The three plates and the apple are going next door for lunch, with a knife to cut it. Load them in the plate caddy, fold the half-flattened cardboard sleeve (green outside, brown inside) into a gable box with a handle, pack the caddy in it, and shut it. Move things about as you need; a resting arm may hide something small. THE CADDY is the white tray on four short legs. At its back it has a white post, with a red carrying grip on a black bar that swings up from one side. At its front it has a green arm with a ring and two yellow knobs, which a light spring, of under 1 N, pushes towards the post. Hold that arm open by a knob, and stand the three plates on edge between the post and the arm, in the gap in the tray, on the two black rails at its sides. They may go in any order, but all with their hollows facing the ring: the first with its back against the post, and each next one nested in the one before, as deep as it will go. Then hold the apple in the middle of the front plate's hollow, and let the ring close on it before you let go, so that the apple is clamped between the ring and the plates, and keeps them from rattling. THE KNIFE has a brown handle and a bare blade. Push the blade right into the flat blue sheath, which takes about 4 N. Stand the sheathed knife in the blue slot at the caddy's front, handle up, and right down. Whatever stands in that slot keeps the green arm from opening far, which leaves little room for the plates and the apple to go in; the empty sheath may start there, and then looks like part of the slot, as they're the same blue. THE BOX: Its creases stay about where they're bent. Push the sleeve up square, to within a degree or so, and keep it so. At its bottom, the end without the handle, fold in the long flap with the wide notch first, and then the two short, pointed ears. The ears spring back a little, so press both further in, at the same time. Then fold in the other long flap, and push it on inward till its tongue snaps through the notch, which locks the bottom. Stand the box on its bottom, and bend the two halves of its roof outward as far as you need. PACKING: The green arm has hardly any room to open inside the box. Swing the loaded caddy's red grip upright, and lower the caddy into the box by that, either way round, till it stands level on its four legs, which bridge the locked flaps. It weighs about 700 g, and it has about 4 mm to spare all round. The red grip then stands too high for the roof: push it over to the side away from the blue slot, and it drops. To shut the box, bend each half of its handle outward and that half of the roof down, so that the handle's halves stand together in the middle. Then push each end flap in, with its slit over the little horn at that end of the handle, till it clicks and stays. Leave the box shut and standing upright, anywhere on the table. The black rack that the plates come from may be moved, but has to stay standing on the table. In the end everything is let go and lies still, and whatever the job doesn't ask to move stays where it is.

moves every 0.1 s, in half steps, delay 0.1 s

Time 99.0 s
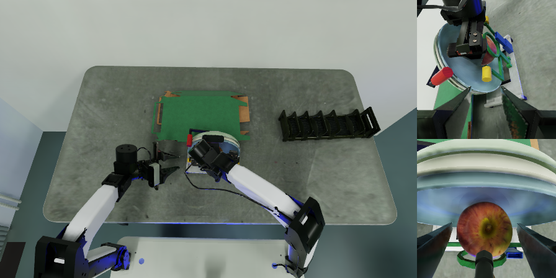C564 R511709338505583556600498494084 L476702329582546535492569428039

R501458463 L454482486
R514466461 L468490487493496499500
R522458452495500496500 L469494492485490497500
R521452453 L468492494485488497500
R541472463 L478498496482488496500
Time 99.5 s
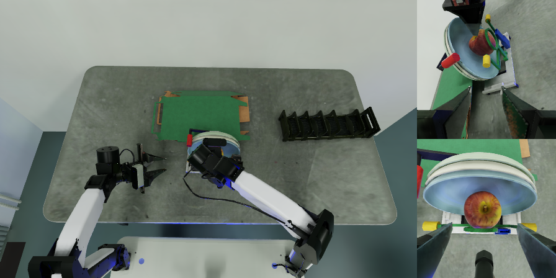C564 R513695328504583556600499495084 L465699326581547536497564423039

R566496466497500495500 L483500498482488496500
R577502467497498495500 L484500499481486494500
R576504476501490497500 L485500501479484495500
R573508480502482499500 L488502502477482494500
R570510484504478500500 L486504503475482495500
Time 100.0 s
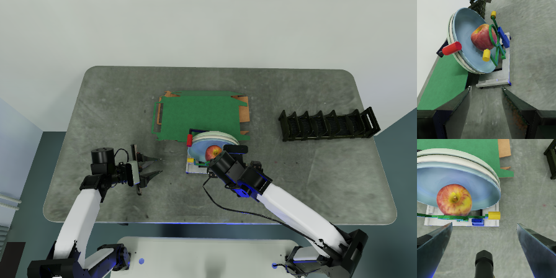C564 R528694322504582557600499495084 L462700325580548536507552415039

R538506487503482501500 L487504505486486498500
R523508492504480500460 L486506503480482497500
R527514495505476502460 L481508503472476494500
R534514496508470503469 L477510503465472493500
R531512500511466503488 L477512503462472493500
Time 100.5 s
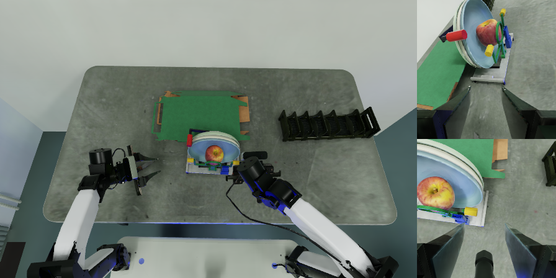C564 R541696321493578562600502509043 L459702325578551537523531408039

R528514501513458504500 L478510505464472492500
R529514503516456505500 L479512504464470492500
R525512505517452507500 L479510504464470492500
R522512504519450506500 L477510503464470492500
R522512502519450506500 L477510503466468491500
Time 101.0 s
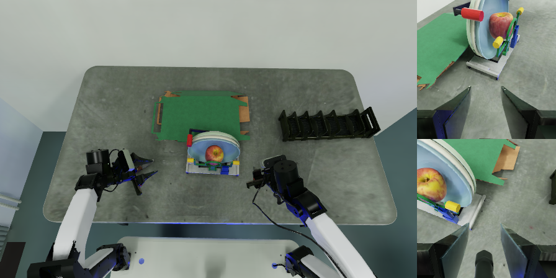C564 R551699324474570566594504533039 L456704325575555537542504409039

R522512502520450508500 L477510503467468492500
R519510501520452508500 L478510505469470493500
R511508499517456507500 L479508504474474493500
R505506497514462506500 L484506504479480495500
R497502495509474504500 L488504504488486499500
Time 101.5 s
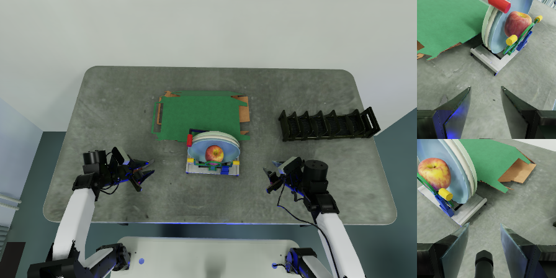C564 R559703326450558564579502561039 L452706324572559538559477423039

R496502493508478503500 L488502504491488500500
R499504494506478503500 L487502505491488500500
R502506495505478506500 L487502505491488500500
R501504493505478506500 L488502506491488500500
R501500493507478505500 L488504506490488498500
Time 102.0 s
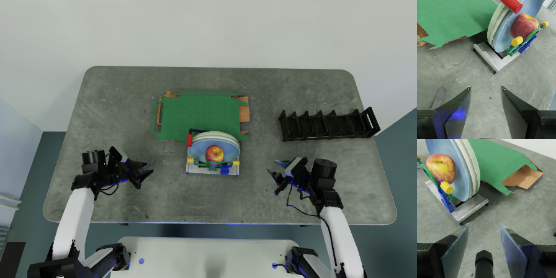C564 R561704327443555561573500569039 L450707324571560538564470429039

R499500494507480505500 L487504505491488500500
R495498494505486504500 L490502503495492503500
R489494492502490504500 L493500504
R487494493500492504500 L494500505
R489494492500494504500 L494498505
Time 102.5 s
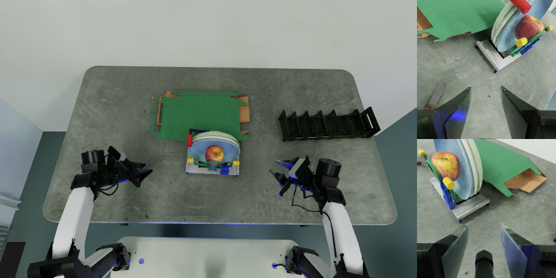C564 R562705327438552559568498574039 L449708324570561538567464435039

R489494492500494504500 L494498505
R489494492498494505500 L494500505
R490496494498494505500 L494500505
R490496494500494504500 L494500505
R490496494500494504500 L494500505
R490494494500494504500 L494500505
R489496492500494504500 L496498505
R489496492498494505500 L495498503
R489496492498494505500
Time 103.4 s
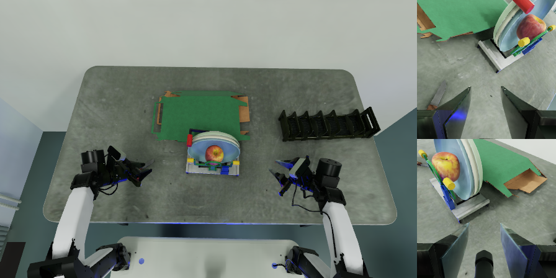C564 R562705327438552559568498574039 L449708324568562538568465435039

R489496492500494504500
R489496492499494503500 L494502501491490496500
R489496492499494503500 L487504500477478491500
R489496492497494504500 L484508499469470489500
R490496494497494504500 L482510500467468488500
R490496494500494504500 L481512499467468488500
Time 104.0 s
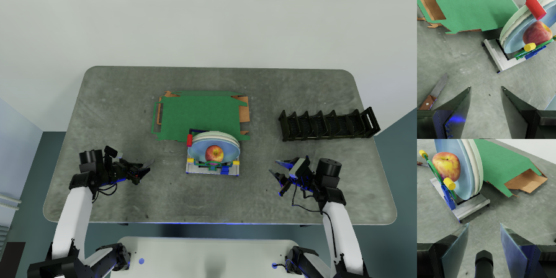C564 R562704327438552558567498574039 L447709324566564539573455449039

R489498492500494504500 L481512499467468488500
R489496492500494504500 L483512498467466488500
R489498492497494504500 L484512499467466488500
R489498492497494504500 L482510500468466487500
R489498492498494505500 L481510499468466487500
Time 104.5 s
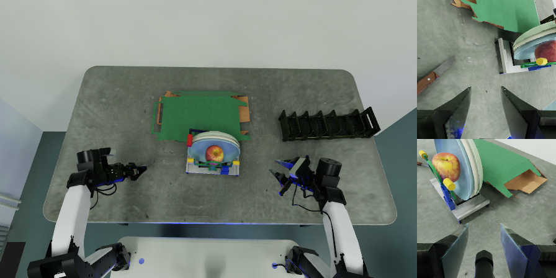C564 R562704327438552558567498574039 L443711324563567539577439482039

R489496492500494504500 L481512499468466487500
R489496492500494504500 L481512499467464488500
R489498492500494504500 L481512499468464487500
R489498492500494504500 L481512499469464489500
R489498492497494504500 L481512499469464489500
